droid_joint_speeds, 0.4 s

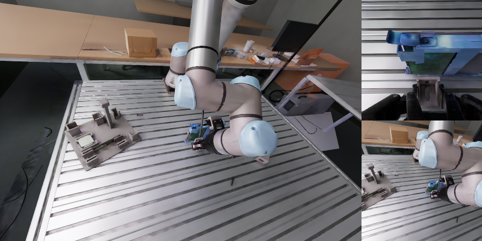R joints 74 -63 102 -101 -98 -14, 467 -38 31, -50 -1 -87, 0 100 -1, 35. Camera 721 -290 508, -61 32 -73, 29 94 17

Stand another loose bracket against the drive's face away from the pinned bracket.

[-0.02, 0.00, 0.08, -0.08, 0.00, 0.00, 1.00]
